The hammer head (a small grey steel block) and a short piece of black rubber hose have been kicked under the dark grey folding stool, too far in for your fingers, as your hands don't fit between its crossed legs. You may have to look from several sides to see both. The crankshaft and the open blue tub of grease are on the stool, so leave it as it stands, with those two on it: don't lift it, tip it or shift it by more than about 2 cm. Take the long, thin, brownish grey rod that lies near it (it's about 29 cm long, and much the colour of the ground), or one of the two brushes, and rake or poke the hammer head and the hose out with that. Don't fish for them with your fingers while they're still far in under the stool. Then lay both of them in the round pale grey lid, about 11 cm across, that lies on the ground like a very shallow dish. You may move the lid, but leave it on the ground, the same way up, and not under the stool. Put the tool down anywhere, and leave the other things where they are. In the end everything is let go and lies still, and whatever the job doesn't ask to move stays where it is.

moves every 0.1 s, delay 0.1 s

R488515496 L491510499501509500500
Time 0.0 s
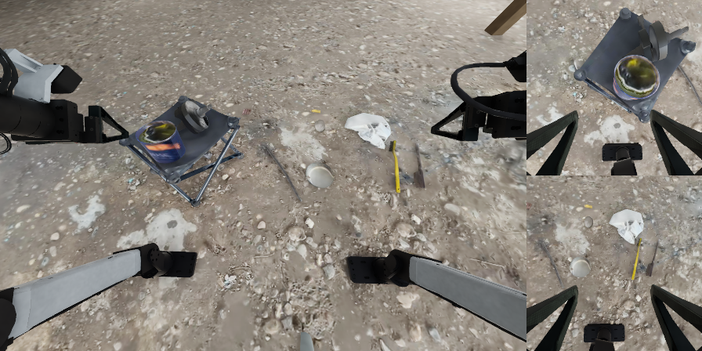C564 R599563313502585552600498499098 L407566314502588547600498499098

R476530492501500501500 L481520498502518500500
R464540488504499502490 L470526500505523500494
R460540485508500502490 L468525502508527500494
R458543485509499501488 L465526503509527500493
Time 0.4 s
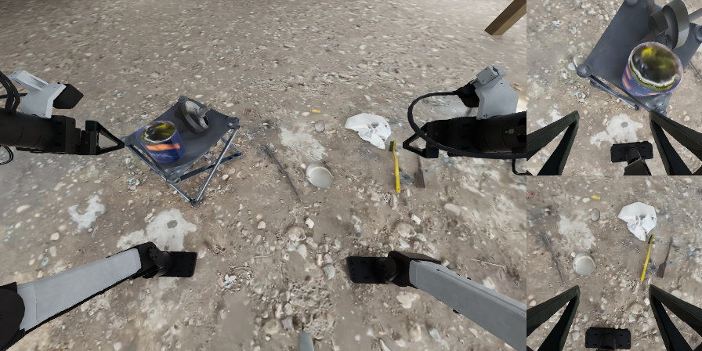C564 R589575311498585552600499505091 L398575312507589545600497491095

R458546487509500501492 L463528504510527501495
R458548489508500501488 L463530505511526500493
R459548490509500501492 L464531505513525500495
R459548491509500501489 L469534507516525499492
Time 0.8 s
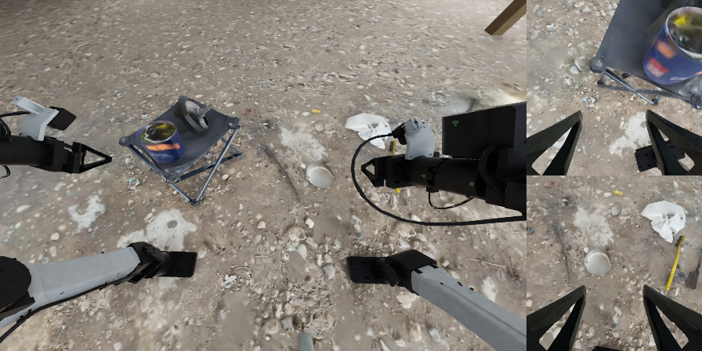C564 R571593307491580559599500516076 L383586311516587547596496473086

R460548492509499501492 L473537509518525497494
R460549492509499501488 L480540511521525496492
R460551492508498500491 L483542513524525495494
R460552491507497499488 L487542513525524495492
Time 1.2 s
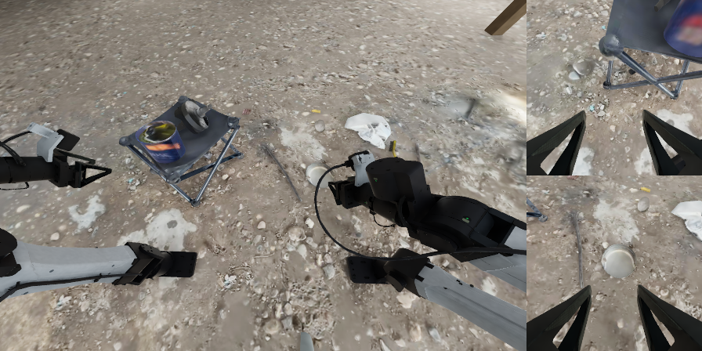C564 R553611303482574565596500527060 L372602312530579553589496455076

R460552491507496499492 L487540515526523495494
R463550492507495499489 L487537515525520496493
R466551493505494499492 L485533516524518498495
R481546500503497498500 L487524513517512498495
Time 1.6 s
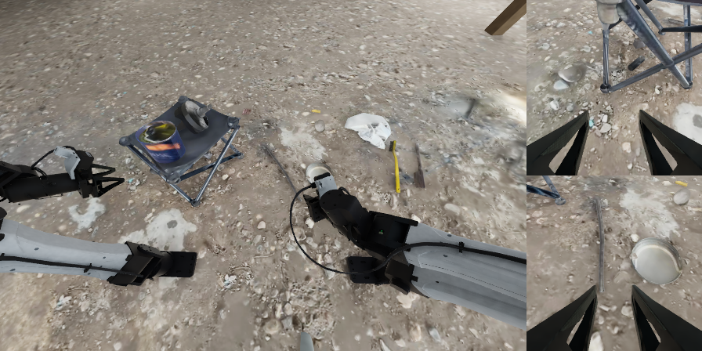C564 R536630300473568568592499539045 L368619314550566557578495437067

R493541506500499498500 L490517509510506497500
R497520509501501500500 L494506506506502498500
R495504509503502502500 L494498506505500499500
R497499506 L493494506506500500500
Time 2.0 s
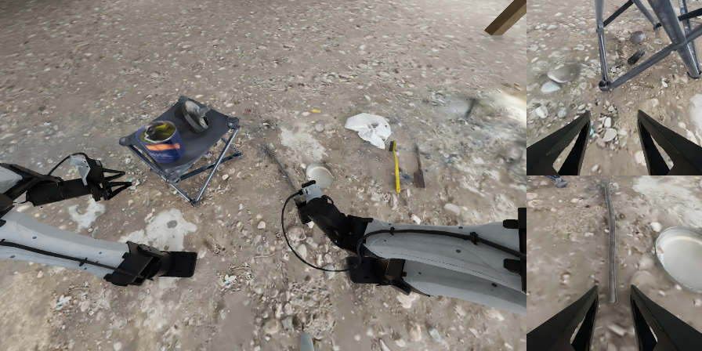C564 R531641301470567568591499541044 L367628315557560556572496431064

R499499504 L493493506505499500500
R500499503 L493494506505499500500
R500499504 L493494506505499500500
R500499504 L495495505504499500500
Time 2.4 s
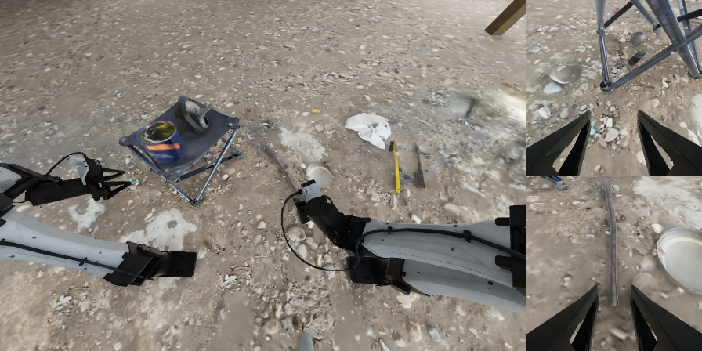C564 R530641301470566569591500541043 L366627315557559557572497431064

R500499503 L498497503
R500499503 L499499502
R500499503
R500499502
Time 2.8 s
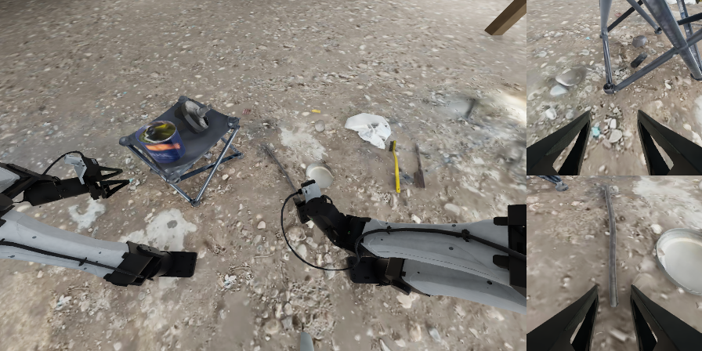C564 R530641302470565569592499540043 L365626316556557559573499432064

hold
hold
hold
R499504502
R499508502
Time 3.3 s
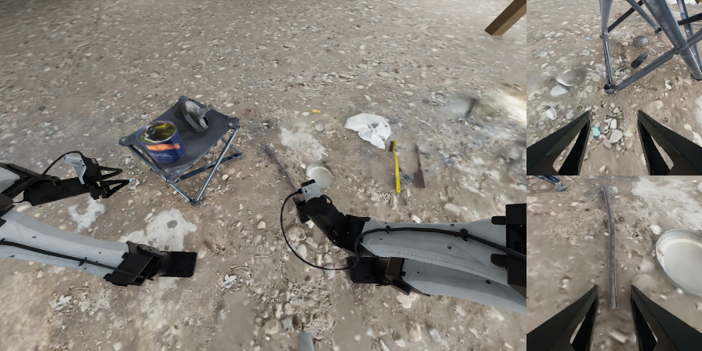C564 R530641302471565570592499540043 L365626316556557559573499432064

R500508501499499500460
R502508498498499499460
R504508496497499498482
R504508496497499498490
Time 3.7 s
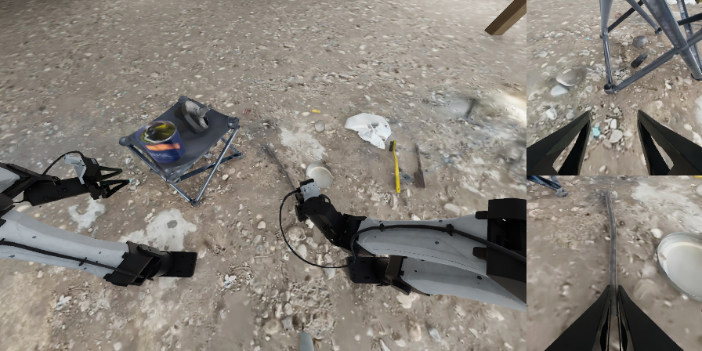C564 R529641304470563571592500539011 L365626316556557559573499432064

R504508496497499498490
R504508496497499498490
R499489497499499501490
R493470499502499503490
R489469484503495504490
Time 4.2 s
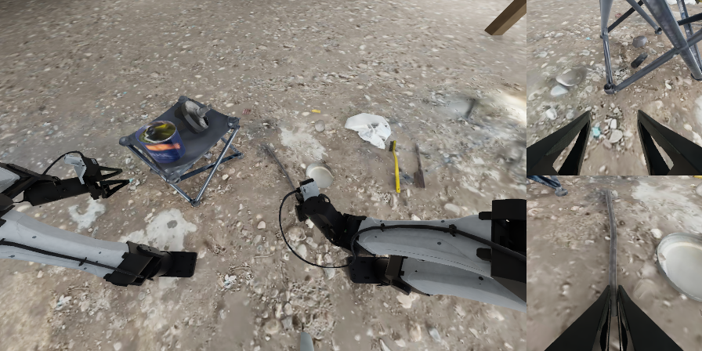C564 R529640303471565571592498539011 L365626316556557559573499432064

R483473470504492505490
R468478463504485507490
R461482464504483507490
R456483477503482507490
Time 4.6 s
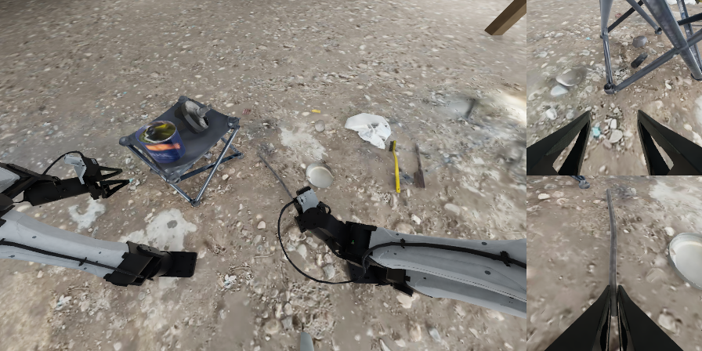C564 R525638293464567565586497551011 L365626316556557559573499432064

R451483487503480507490
R448488499502479506490
R443490504502477506490
R441489513502476506490
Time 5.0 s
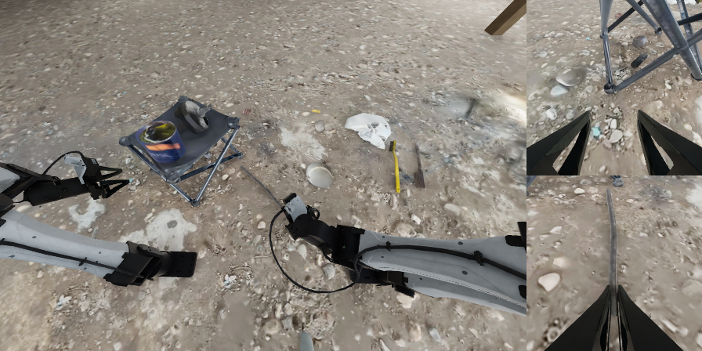C564 R514639289452567557575498566011 L365626316556557559573499432064

R440486521501475505490
R455489522500482503490
R470492519500490501490
R482492509500494501490
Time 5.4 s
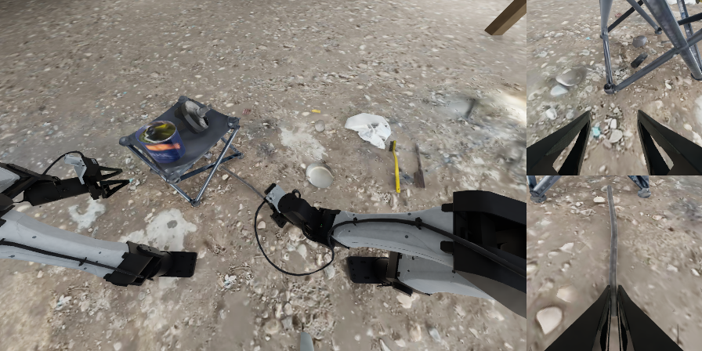C564 R501640297444567548564499576011 L365626316556557559573499432064

R487491504500496502490
R490491500501497503490
R491491499501497503490
R491491499501497503490
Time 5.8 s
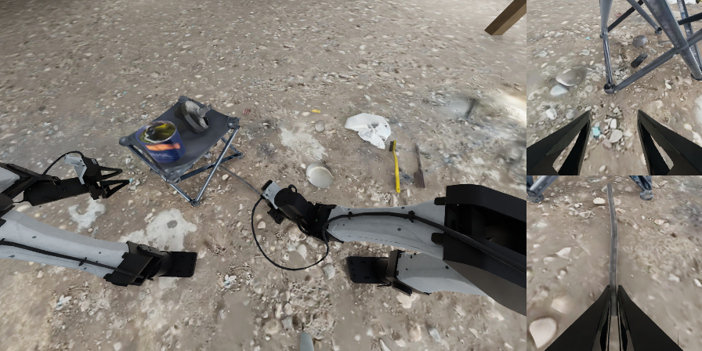C564 R499640299444568547563498577011 L365626316556557559573499432064

R491491499501497503490
R491491499501497503490
R492492499500497503490
R493492500501499503490
R495492502501500503490
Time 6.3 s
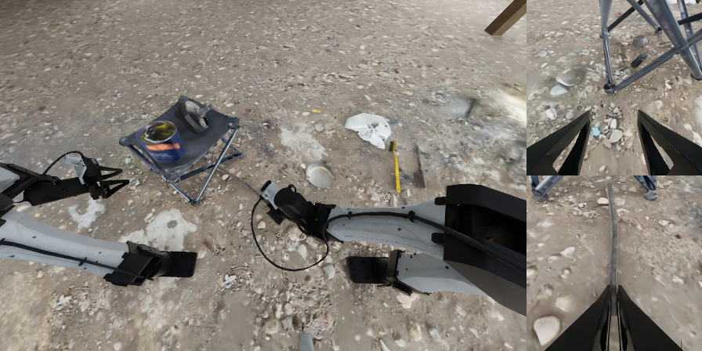C564 R498640298443569545561499579011 L365626316556557559573499432064

R497493503
R497493503
R497494503
R498495503
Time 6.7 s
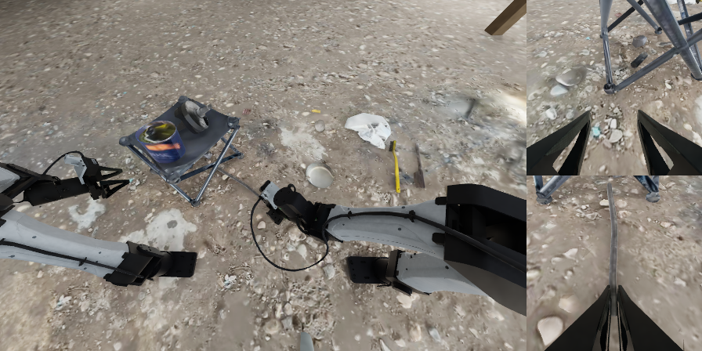C564 R497640298442568544560500580011 L365626316556557559573499432064

R499496502
R500497501
R500498501
R501498501
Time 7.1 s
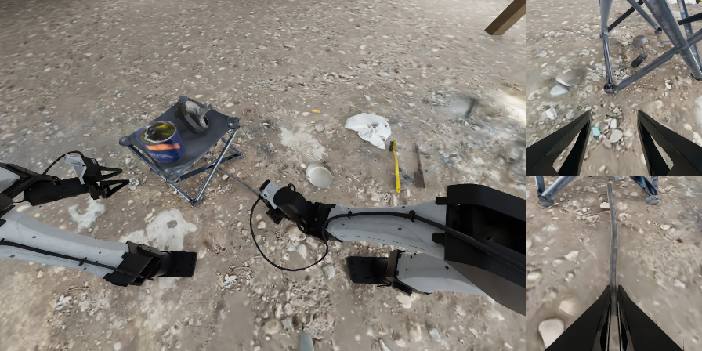C564 R497639298441567545560500580011 L365626316556557559573499432064

R501498501
hold
R501498501
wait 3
R482501508501496501490
R464503516502491502490
R452504523501490501490
R455512524499490498490
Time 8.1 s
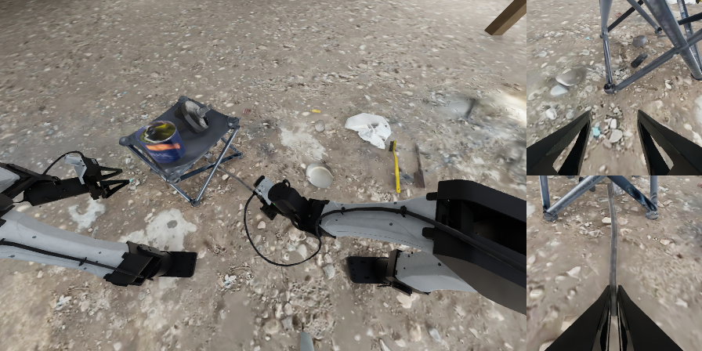C564 R489636302438563546559500580011 L365626316556558559573499432064

R462515521498492496490
R466516521498494496490
R469517519497495496490
R471517518497495495490
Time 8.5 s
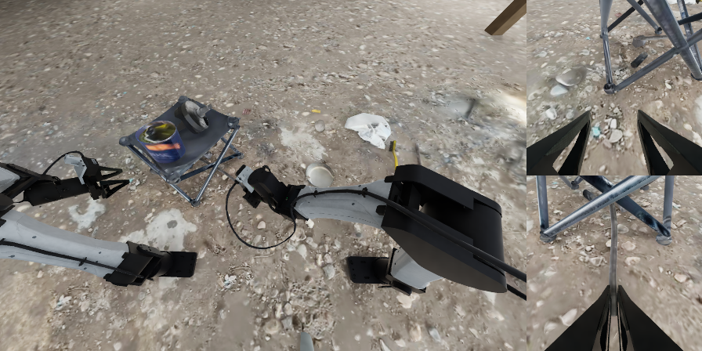C564 R475635311436563544556500583011 L365626316556558559573499432064

R475518516496495494490
R477518514495494493490
R481518509495494494490
R484519505496494495490
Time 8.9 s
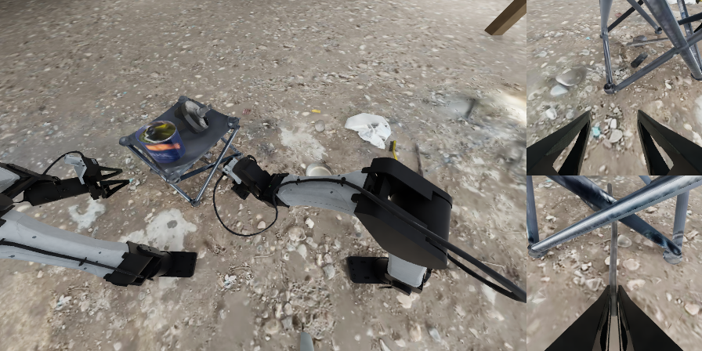C564 R466635318437566541554499584011 L365626316556558559573499432064

R492521488496495495490
R498523473496495495490
R497524459496494495490
R493523445496492495490
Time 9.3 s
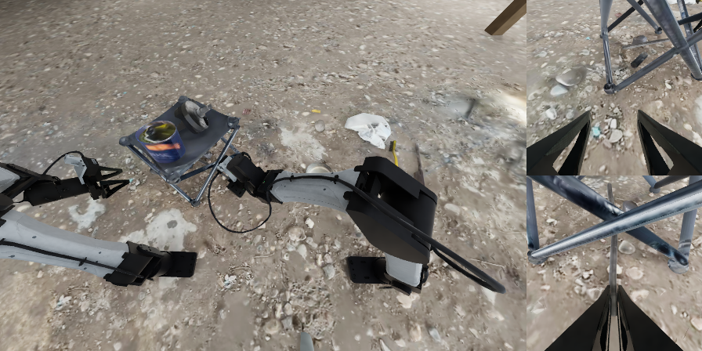C564 R463636317437568539552499585011 L365626316556558559573499432064

R487516447497489496490
R484509453498485498490
R487504472499478500490
R490503485500470500490
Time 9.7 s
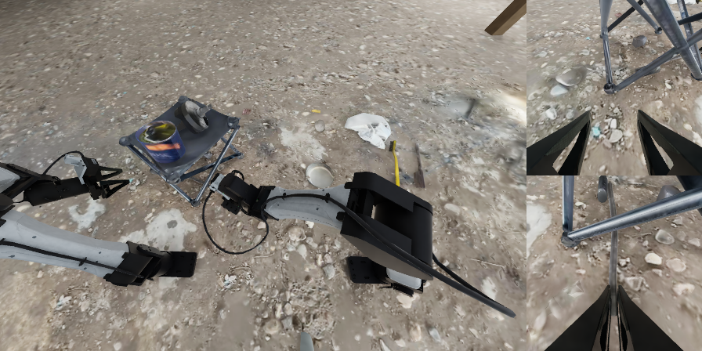C564 R458639302436570532543499590011 L365626316556558559573499432064

R494501497501462502490
R498499509501458504490
R501504515501459503490
R500506514502460504490
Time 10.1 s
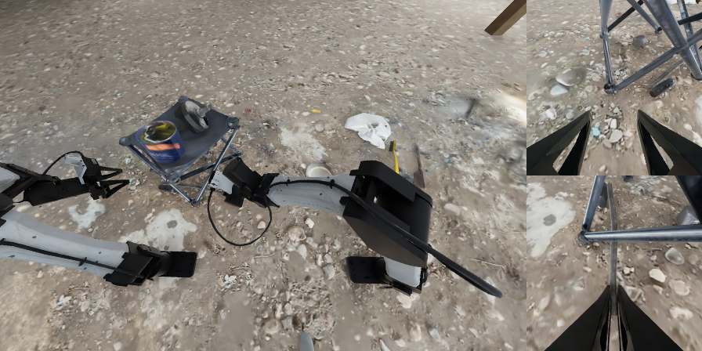C564 R457636306428568513516499599011 L365626316556558559573499432064

R497510507501464502490
R496515502500468501490
R495516498499473501490
R497517498498476501490
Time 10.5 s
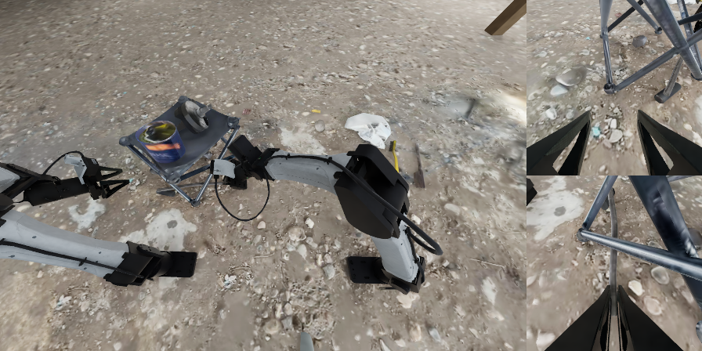C564 R457635314427568495489496599011 L365626316556558559573499432064

R498519497496479500490
R498519497496481501490
R501521495493487499490 L514500487498498500500
R504524492490492497490 L527500474496496499500
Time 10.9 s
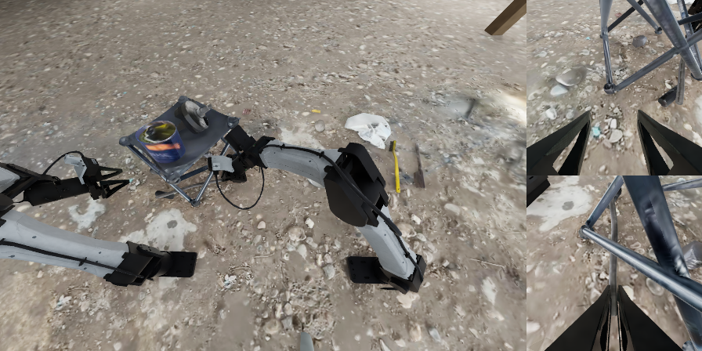C564 R455634317430569485474495596011 L365626316556558559573499432064

R508525491488504497490 L543496461494494499500
R512527491487514498490 L547490458495493502500
R517525491487523496490 L549490457496494504495
R520514493490529492490 L551493456497494504495
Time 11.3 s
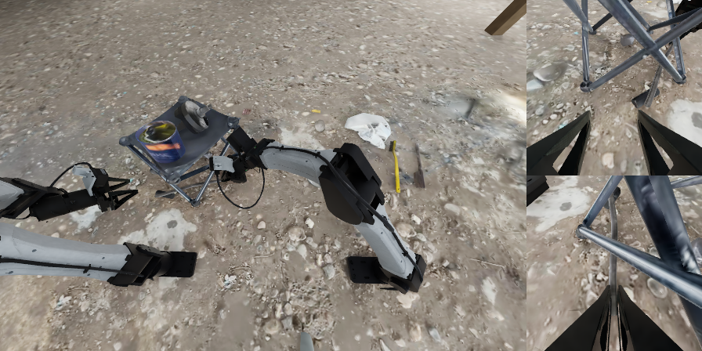C564 R455637317427566485478498598011 L379626305553560560577496436063

R523509498493537490490 L552496455497495505500
R525509499495542490490 L552497455498495506500
R527507488495545493490 L549500460498495504500
R527500481497546496490 L548504464497496502500
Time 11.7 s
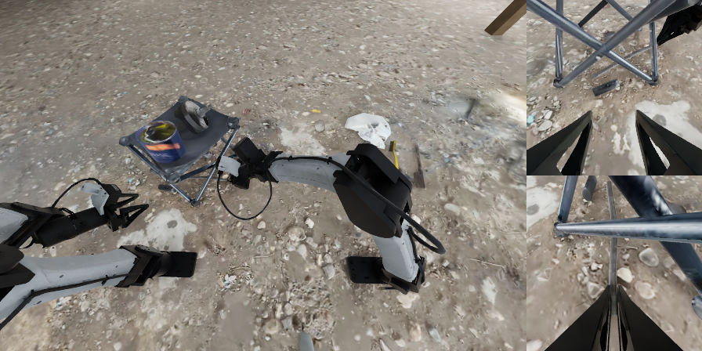C564 R461639318430570511514500599011 L395623290545564562582498443059

R533496472499550501490 L530512481499498501500
R538496467501553504490 L512518496
R544499457503555507490 L504514501
R548501451505555510490 L507508499
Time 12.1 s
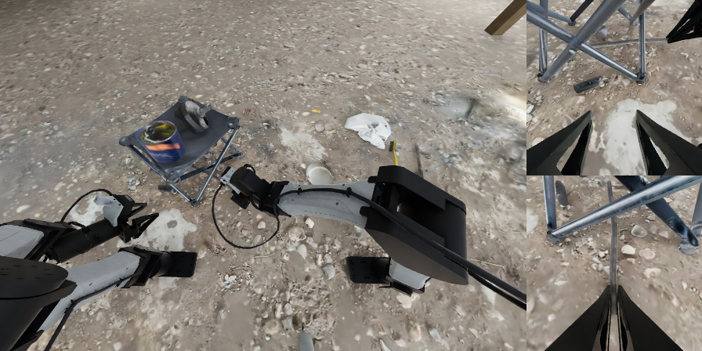C564 R469636306440569542556499583011 L402626285541566563584501446059

R540503455505548510490 L509504498
R532503463505541509490 L509503499
R517506482503525503490 L509503499
R506511494500511497490 L508503499
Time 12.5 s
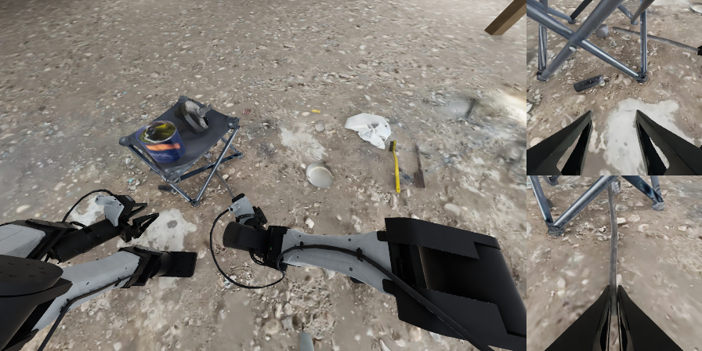C564 R476637287457564564583501555011 L402627285541566563584500446059

R501510502500504496490 L506502499
R501511504500502495490 L504501500
R505515503500502494490 L502500500
R506517503500502494490
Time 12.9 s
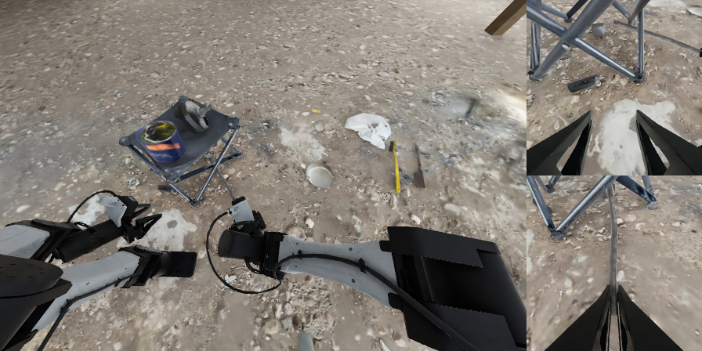C564 R475635286459564565586503551011 L404628285542565563584498446059

R506516503501502494490
R506517503501501494490
R507514503501501495490
R505507503501501497490
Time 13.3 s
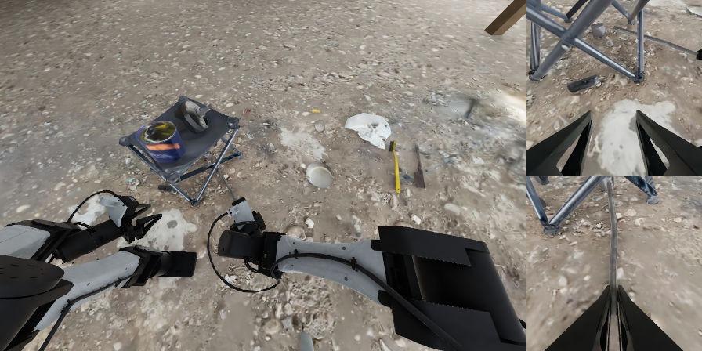C564 R476639286461565565586501551011 L404628285542565563584498446059

R504502503
R503501502
R502501501
hold
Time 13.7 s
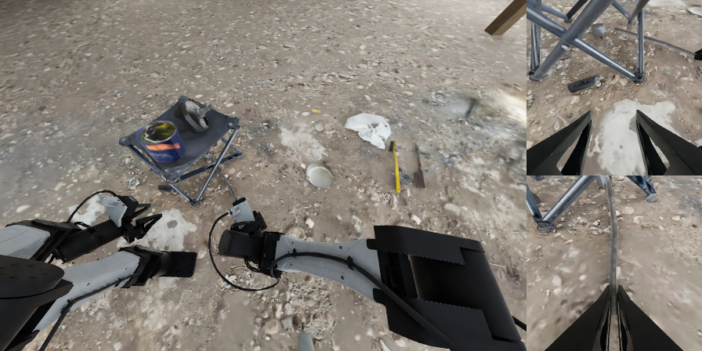C564 R477639286463565566587499550011 L404628285542565563584498446059

hold
hold
R499503513499502499490 L502504513500492492533
R497505527498504499490 L505509526499484483533
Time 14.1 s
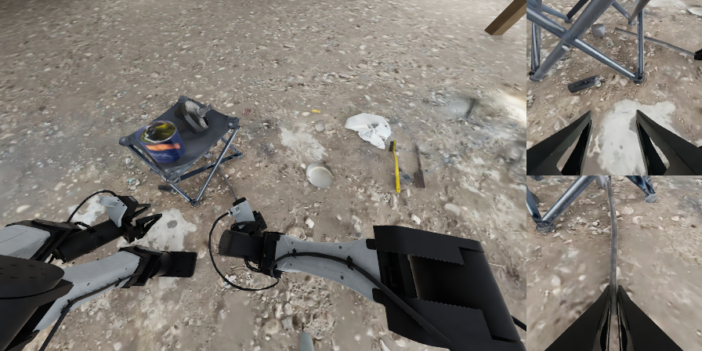C564 R477640287463565566587499549011 L403628285542565563584499446068

R488503541497503499490 L507513533497480479516
R480500545497501500490 L506514533495478477500
R475501539494496499490 L502515530496481480500
R474501531492493498490 L500517526496483484500
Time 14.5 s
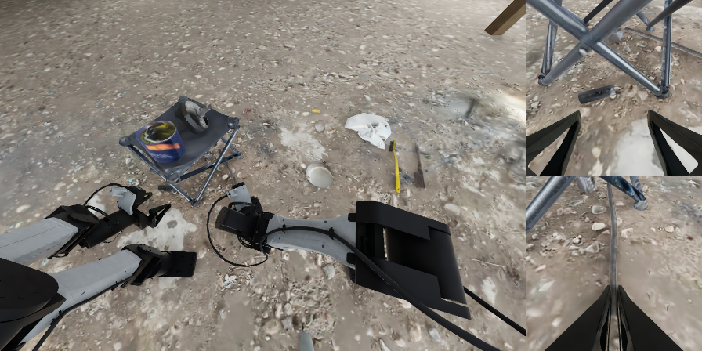C564 R475641302470567568590497543011 L401633297535560572590499456091

R475500519493492499490 L501518519495487488500
R477501510495492500490 L501517514495490492500
R477503490496492500490 L503520510494493495500
R475503476497492501490 L505523509494496497500
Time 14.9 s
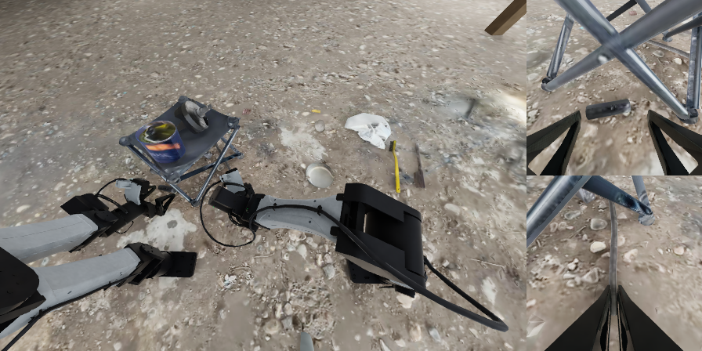C564 R469640311470569566590497544011 L400636306531556577593497464091

R470504468496488501490 L506522506494498498495
R464504460496483500490 L505519504495498498495
R462504460496481500490 L502514502496499499460
R462504460496478500490 L501512501496499500460
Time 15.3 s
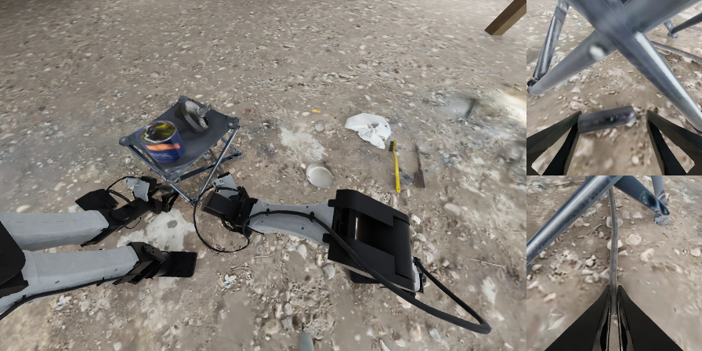C564 R463640306467569564587496549011 L402641309531556577593497464078

R463503460495474500490 L498504501499500502460
R465504460494471500490 L495500502500500503460
R472504463494467500490 L489484500503501506460
R477506464493463499490 L483468498506502509490
